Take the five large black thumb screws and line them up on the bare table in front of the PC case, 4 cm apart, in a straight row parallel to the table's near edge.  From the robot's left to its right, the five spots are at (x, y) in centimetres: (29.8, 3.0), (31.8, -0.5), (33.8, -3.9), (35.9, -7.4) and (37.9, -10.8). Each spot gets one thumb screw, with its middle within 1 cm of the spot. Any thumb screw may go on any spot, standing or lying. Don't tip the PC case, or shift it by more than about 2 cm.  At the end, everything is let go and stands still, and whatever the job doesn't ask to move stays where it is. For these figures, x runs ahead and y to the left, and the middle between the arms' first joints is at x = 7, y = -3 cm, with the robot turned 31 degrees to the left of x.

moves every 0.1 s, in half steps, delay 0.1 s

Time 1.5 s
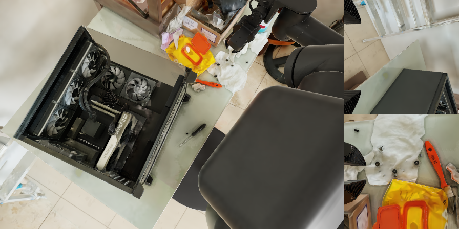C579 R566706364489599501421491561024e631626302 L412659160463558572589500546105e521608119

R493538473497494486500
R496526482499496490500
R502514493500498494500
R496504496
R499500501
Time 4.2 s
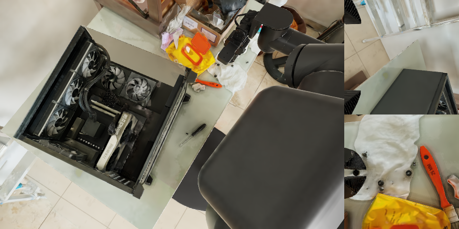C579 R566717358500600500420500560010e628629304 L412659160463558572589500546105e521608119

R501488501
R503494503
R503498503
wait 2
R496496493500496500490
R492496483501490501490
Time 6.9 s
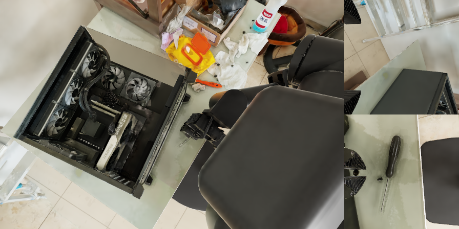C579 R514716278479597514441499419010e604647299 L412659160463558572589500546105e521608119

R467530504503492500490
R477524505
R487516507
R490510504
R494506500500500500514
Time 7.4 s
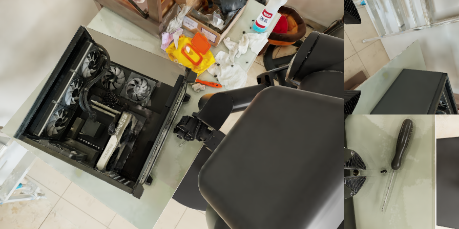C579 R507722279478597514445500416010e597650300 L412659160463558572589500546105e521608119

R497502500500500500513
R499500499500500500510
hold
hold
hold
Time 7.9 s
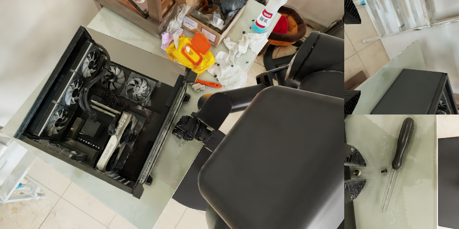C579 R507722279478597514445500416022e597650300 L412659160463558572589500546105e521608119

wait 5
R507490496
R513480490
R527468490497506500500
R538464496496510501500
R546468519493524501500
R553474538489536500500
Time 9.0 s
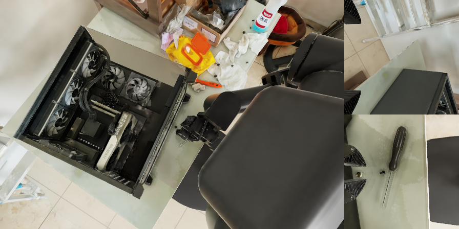C579 R512716278479597513440498420022e603648299 L412659160463558572589500546105e521608119

R559482557486548500500
R560490567484554501500
R563494573486554500500
R563494576487556498500
R561496577490556498500
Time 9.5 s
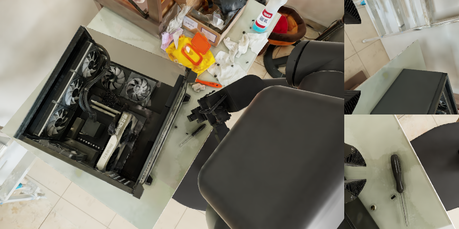C579 R526712293483598508411488455022e620638297 L412659160463558572589500546105e521608119

R561498574490554498500
R563498573487554498500
R561498577489556497500
R561500580492556497500
R563502579492554497500
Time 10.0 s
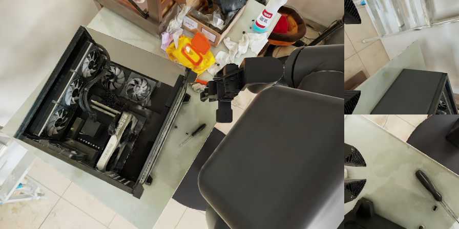C579 R540711311487599504401487505022e630630291 L412659160463558572589500546105e521608119

R567504580492554497500
R565502582493556496500
R564504580493556496500
R561504580493556496500
R561504580493554496500
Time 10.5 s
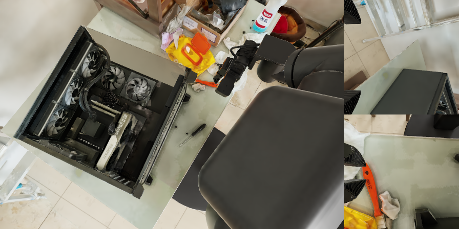C579 R556712330491600500415492553022e632629284 L412659160463558572589500546105e521608119

R557504581494554497500
R553504574496548496500e491510514
R546502564497542497500e495506521
R537500553497534497500
R531500543499528499500
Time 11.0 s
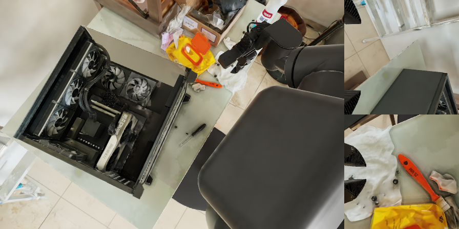C579 R569714347494600498445499584022e629632285 L412659160463558572589500546105e521608119

R518498533501518499500
R514500520499512499500e504496518
R507498513500506500500e507492516
R506498509
hold
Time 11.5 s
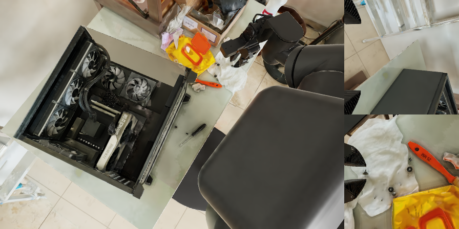C579 R573714352494600497456500590022e628633288 L412659160463558572589500546105e521608119

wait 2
R500514500
R500530500
R499536496
R497534497
R496526496
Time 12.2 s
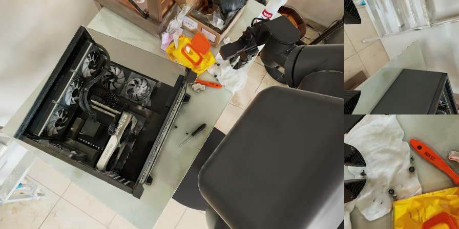C579 R573720352495600498456499590022e627633288 L412659160463558572589500546105e521608119

R496518496
R496508499500500500478
R497504500500500500478e503498509
R497502500499500501486e504496507
R500502497499500501489
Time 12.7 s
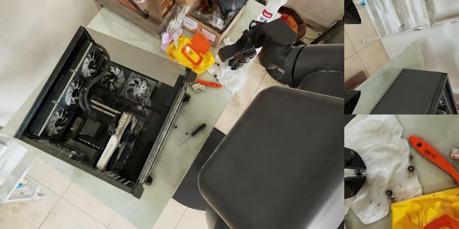C579 R573722352495600498457499590012e627634288 L412659160463558572589500546105e521608119

R501502499500500500489
R501502499499500499489
R501492499
R501484499
R500468503
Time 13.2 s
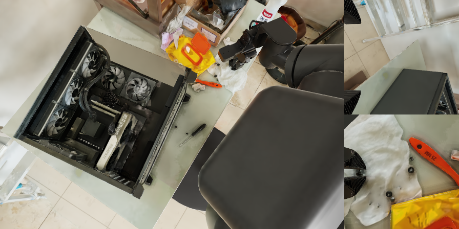C579 R573721351495600497457501590012e627633289 L412659160463558572589500546105e521608119

R500458506
R500464506
R500474506
R501486504
R499492504
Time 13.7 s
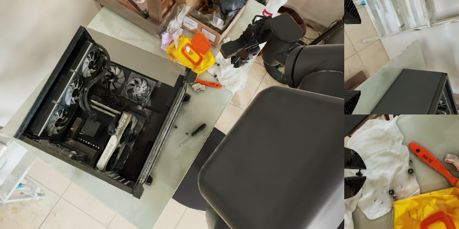C579 R573715352495600497457501590012e629632288 L412659160463558572589500546105e521608119

R499496504
R499496504
R499496504
R497496503
R499498501
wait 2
R494498494501494501490
R489498489503490503490
R482498473504478504490
R474498459503468506490
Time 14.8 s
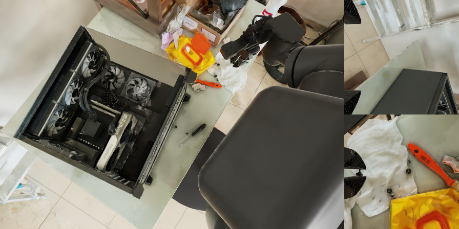C579 R571714351494600499451498587012e630631288 L412659160463558572589500546105e521608119

R464498440504456507490
R456496434507446507490
R454498424508442506490
R453496423510440507490
R450498417510440507490
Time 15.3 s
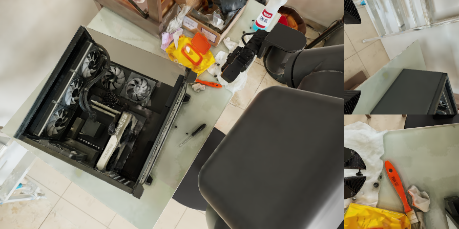C579 R560712337487599503419488557012e636624288 L412659160463558572589500546105e521608119

R450498420511442506490
R450498417513442504490
R447498417514440503490
R446500416513440502490
R443500419514440503490
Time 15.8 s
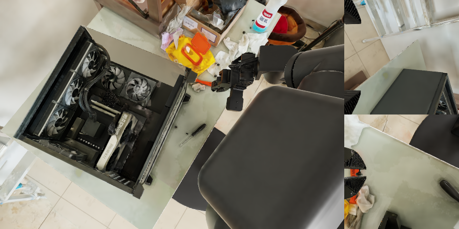C579 R547711319481598507402480505012e637620294 L412659160463558572589500546105e521608119

R440500421516442502490
R439502420516442499490
R433502423514442497490
R432504427514442497490
R430508434516442496490
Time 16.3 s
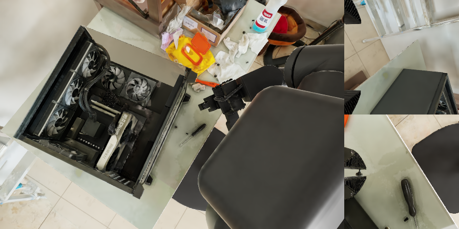C579 R533712300478597511414486452012e628628303 L412659160463558572589500546105e521608119

R430510437516444493490
R430514451513454493490
R434520461510460496490
R444526479507472499490
R455532494504484499490
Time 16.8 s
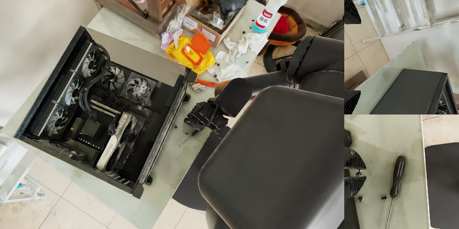C579 R516717288478597514443499418012e608643307 L412659160463558572589500546105e521608119

R470530501501492499490
R479524504
R487516504
R490512501
R494508497500500500514
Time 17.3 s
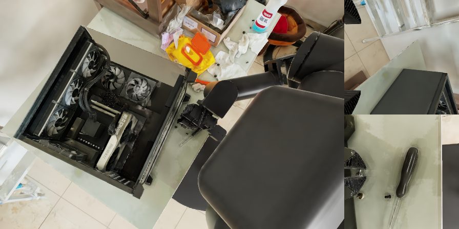C579 R511722289478597514445500416012e601646308 L412659160463558572589500546105e521608119

R499504496500500500511
R500500494500500500509
R500500494
R500502494
R500502494
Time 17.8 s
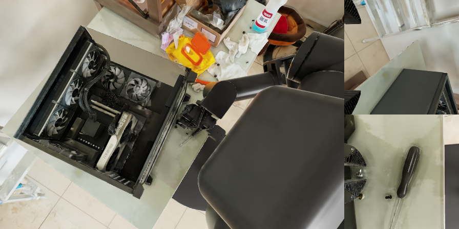C579 R511722289478597515445500416021e600646307 L412659160463558572589500546105e521608119

hold
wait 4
R507490496
R516480490
R528468495497506500500
R538460502497512500500
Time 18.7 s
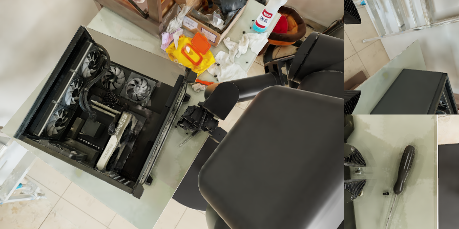C579 R513720287478597514445500417022e603645307 L412659160463558572589500546105e521608119

R546466525494526503500
R553474538490538504500
R561484557490550501500
R561490563487556501500
R561494572489558503500
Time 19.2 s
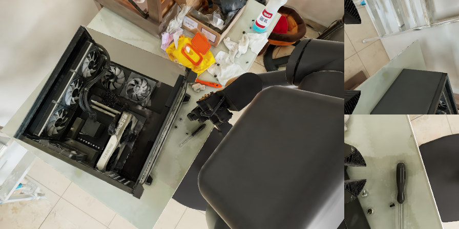C579 R525713295480597512421491440022e618637305 L412659160463558572589500546105e521608119

R561496574490556501500
R563496573489556500500
R558496574490558498500
R554496576492560500500
R551496576492560500500
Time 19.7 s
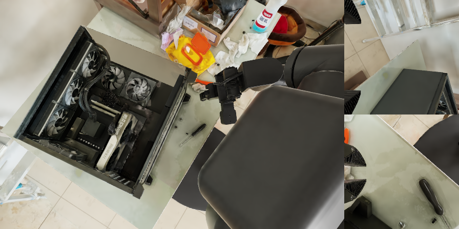C579 R540712315485598510401486495022e631627297 L412659160463558572589500546105e521608119

R554498579492558500500
R553498580493558498500
R551498581493560498500
R546498578493560498500
R544496583496560499500
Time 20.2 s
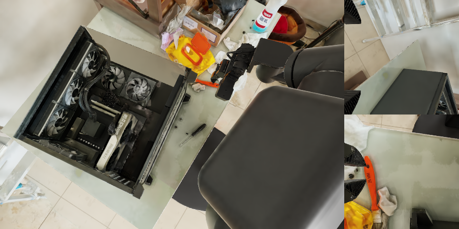C579 R553712331491599508411488543022e633627289 L412659160463558572589500546105e521608119

R540496581497560500500
R538496583497560500500
R537494584497558500500
R534494587497558500500
R534494587499560501500
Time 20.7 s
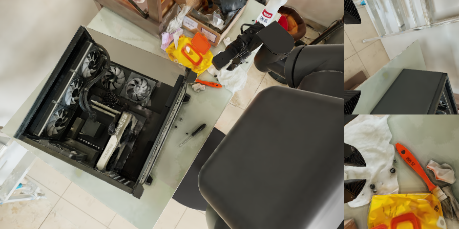C579 R564712351497600507446493584022e626635286 L412659160463558572589500546105e521608119

R531492587500560500500e467522543
R533492585500558500500e470516558
R531492587501556499500
R531494587500558500500
R528494587501558501500
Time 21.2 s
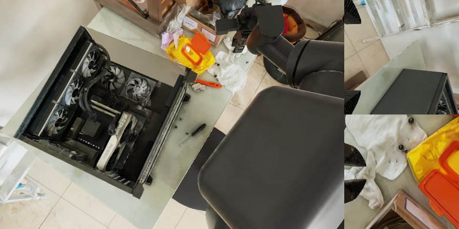C579 R575712371501600505498495600022e616641297 L412659160463558572589500546105e521608119

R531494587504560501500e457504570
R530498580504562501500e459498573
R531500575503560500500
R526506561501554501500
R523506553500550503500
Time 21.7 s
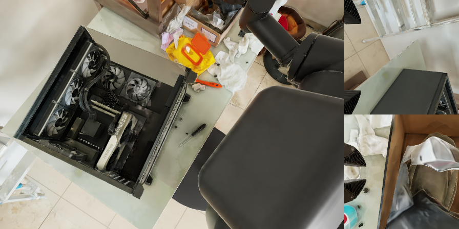C579 R584713390505600505551493586022e604643312 L412659160463558572589500546105e521608119

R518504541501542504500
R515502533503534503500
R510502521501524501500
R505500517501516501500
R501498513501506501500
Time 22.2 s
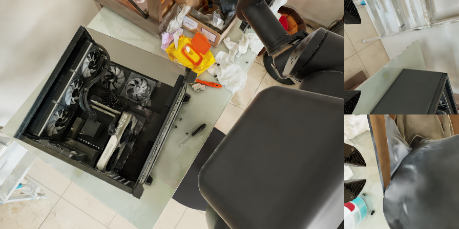C579 R589715397505600504574493567022e594643320 L412659160463558572589500546105e521608119

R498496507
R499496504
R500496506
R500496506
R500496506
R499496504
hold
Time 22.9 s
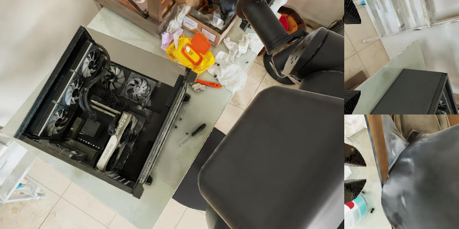C579 R589715398505600505575493565022e593642321 L412659160463558572589500546105e521608119

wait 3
R498500510501498499500
R497500520501494496500
R495498541502486493500
R496498557502478490500
R503496555499476493500
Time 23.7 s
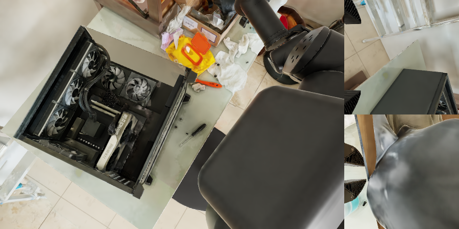C579 R588714404508599506570490571022e591641325 L412659160463558572589500546105e521608119

R511498545496476496500
R515498530497484497500
R513500516497490500500
R506502506497494500500
R504500501
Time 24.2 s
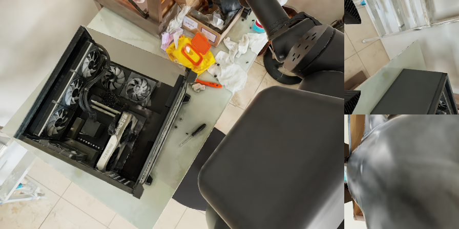C579 R590714413509599506558490581022e591636331 L412659160463558572589500546105e521608119

hold
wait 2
R500510500
R501520501
R500530500
R499538499
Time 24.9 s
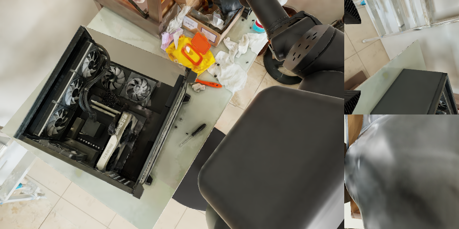C579 R591717414510599506557489581022e589636332 L412659160463558572589500546105e521608119

R499532499
R499522499
R499516499
R499514499
R499508499501500501478
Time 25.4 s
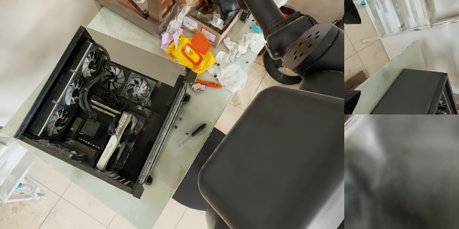C579 R592722414510599506557490581022e587636333 L412659160463558572589500546105e521608119

R499502499501500501478
R500502497500500500486
R500502497500502500490
R500502497500502500490
R500502497500500500490
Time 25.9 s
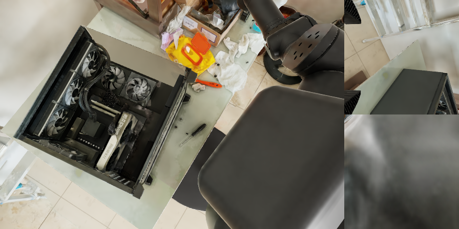C579 R591722414509599506558489581010e587636332 L412659160463558572589500546105e521608119

R500494497
R499484496
R499470499
R500462500
R501466501
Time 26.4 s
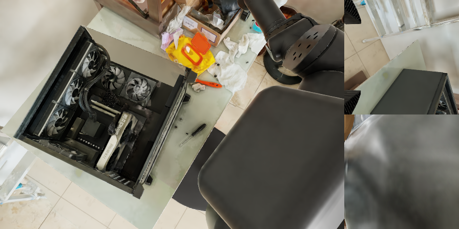C579 R590718413509599506558490581010e588637331 L412659160463558572589500546105e521608119

R501476501
R503488500
R503494503
hold
hold
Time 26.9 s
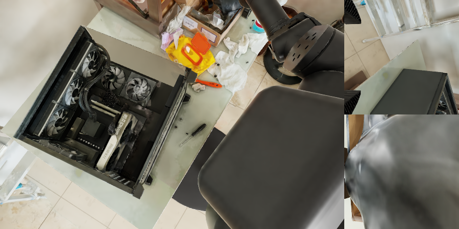C579 R591715413509599506558490581010e591637330 L412659160463558572589500546105e521608119

hold
R497496489499498501490
R495494477497494503490
R488490453497486503490
R481486432496482504490
R474486411494470506490
R472486399493462507490
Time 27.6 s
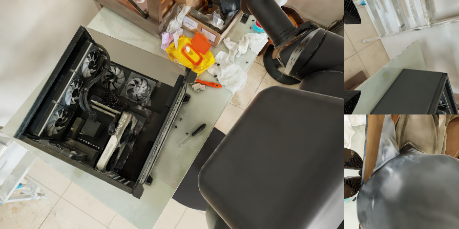C579 R586712402505600503548495588010e599639322 L412659160463558572589500546105e521608119

R470490395496452507490e587492429
R469492399498448507490e586482433
R473496403499442504490
R469502408500440506490
R472502413503442506490
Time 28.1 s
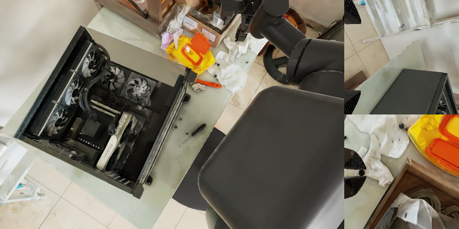C579 R575710375496600501497499600010e619636304 L412659160463558572589500546105e521608119

R470502415503440506490
R471502416503440506490e556456465
R470504418506440506490e553452474
R469504416506438503490
R467504415504438504490
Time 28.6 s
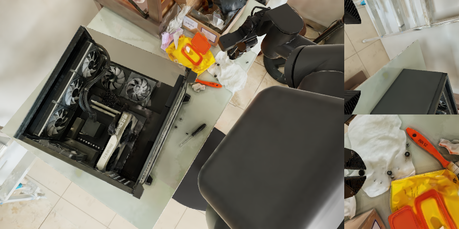C579 R566710355490599502445492583010e631628295 L412659160463558572589500546105e521608119

R464504420507438504490
R464504420507438504490
R460504419508438506490
R463504422510438504490
R460504419508438503490
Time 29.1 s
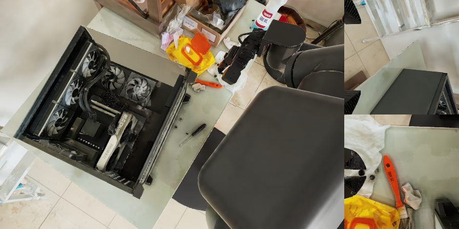C579 R556711338484599504412484544010e638619297 L412659160463558572589500546105e521608119

R456502423510438504490
R453502423513438504490
R453504423514438503490
R446502424511438503490
R442502428513438502490
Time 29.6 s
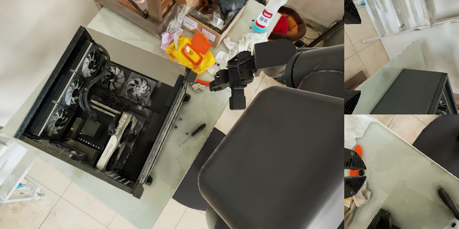C579 R545712319479598505403480488010e636616306 L412659160463558572589500546105e521608119

R440502433516438502490
R439502431516440502490
R436502437516440502490
R434502438516442502490
R438510454516450499490
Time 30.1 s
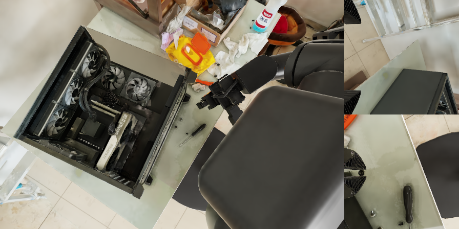C579 R531713302476597507425486436010e624625316 L412659160463558572589500546105e521608119

R438516460511458500490
R444522479508472500490
R453528492506482500490
R466526502503492500490
R477522505
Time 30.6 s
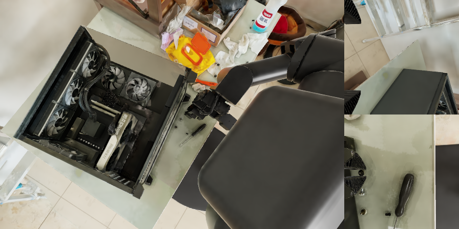C579 R518719296475596509446493416010e610637318 L412659160463558572589500546105e521608119

R486516505
R490512504
R494506500500498500514
R496502499499498501513
R497500497499500501510
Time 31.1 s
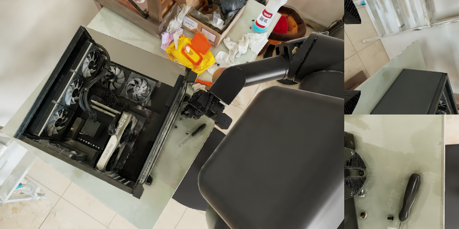C579 R516722297474596508447493416018e607639317 L412659160463558572589500546105e521608119

hold
hold
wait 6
R507490496
R513480493
R528466495499502499500
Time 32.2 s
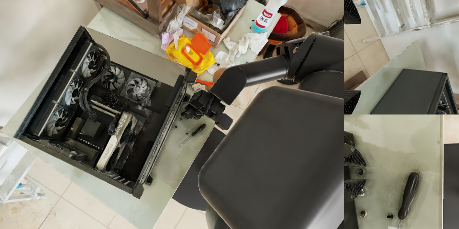C579 R517720296475596508446493416021e609637318 L412659160463558572589500546105e521608119

R541458499497506497500
R553464518496516493500
R562472538495526489500
R570482566493532484500
R574488582492534483500
